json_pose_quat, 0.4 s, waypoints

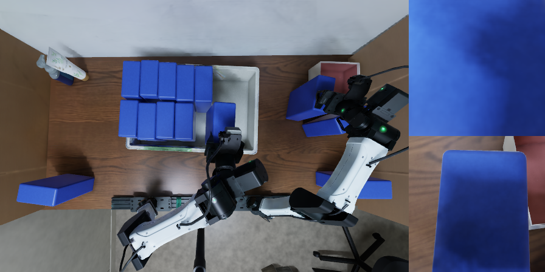R 468 -484 265, 63 -11 -77, -19 -98 -1, 92. L 321 -71 322, 79 3 -62, -5 -99 -10, 67. Camera 289 -12 867, 6 0 -100, -1 -100 0
{"right": {"position": [0.468, -0.484, 0.265], "rotation": [0.027, 0.936, -0.090, 0.339], "gripper": 0.092}, "left": {"position": [0.321, -0.071, 0.322], "rotation": [0.037, -0.898, 0.043, -0.437], "gripper": 0.067}}

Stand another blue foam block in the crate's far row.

{"right": {"position": [0.468, -0.484, 0.266], "gripper": 0.093}, "left": {"position": [0.338, -0.069, 0.261], "rotation": [0.079, -0.904, 0.048, -0.417], "gripper": 0.055}}
